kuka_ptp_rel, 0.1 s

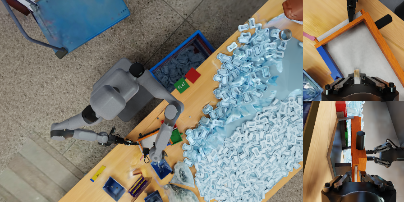R joints -99 31 18 112 -54 4 33, 392 -187 63, 82 58 0, 0 0 100, 17. L joints 133 89 -94 -74 -30 14 70, 485 -95 83, 0 0 -100, -65 76 0, 11. Camera 153 167 2011, 3 -2 -100, 69 72 1

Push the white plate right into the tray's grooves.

R: GRIP(18.4)
L: PTP_REL {A1 -0.08, A2 0.20, A3 0.00, A4 0.25, A5 -0.02, A6 -0.01, A7 0.25}
L: GRIP(24.4)
